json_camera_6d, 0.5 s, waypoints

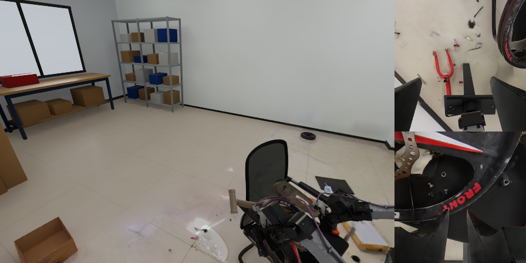R 705 555 1107, -51 54 67, 61 -31 72, 23. L 297 491 811, -22 61 76, 90 -18 40, 87. Camera 1127, 0 -90 -43
{"right": {"position": [0.705, 0.555, 1.107], "rotation": [-0.601, -0.780, 0.175, 0.615, -0.312, 0.724], "gripper": 0.023}, "left": {"position": [0.297, 0.491, 0.811], "rotation": [-0.381, -0.772, 0.509, 0.898, -0.178, 0.403], "gripper": 0.087}}

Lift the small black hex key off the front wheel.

{"right": {"position": [0.644, 0.675, 1.066], "rotation": [-0.684, -0.727, 0.061, 0.449, -0.354, 0.821], "gripper": 0.023}, "left": {"position": [0.297, 0.491, 0.811], "rotation": [-0.381, -0.772, 0.508, 0.898, -0.178, 0.402], "gripper": 0.087}}
